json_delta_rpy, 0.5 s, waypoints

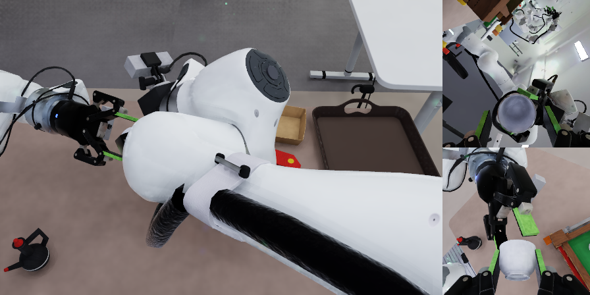R 413 119 254, 28 63 -73, 69 -66 -30, 51. L 425 139 248, -40 -92 6, 74 -28 62, 74. Camera 12 -52 743, 63 2 -78, 3 -100 0

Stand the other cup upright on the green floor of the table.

{"right": {"position": {"x": -0.2, "y": -0.4, "z": 0.5}, "rotation": {"roll": 0.0, "pitch": 0.0, "yaw": 0.1}, "grip": 0.12}, "left": {"position": {"x": -2.3, "y": -7.1, "z": 1.2}, "rotation": {"roll": -0.4, "pitch": -0.1, "yaw": -0.2}, "grip": 0.35}}
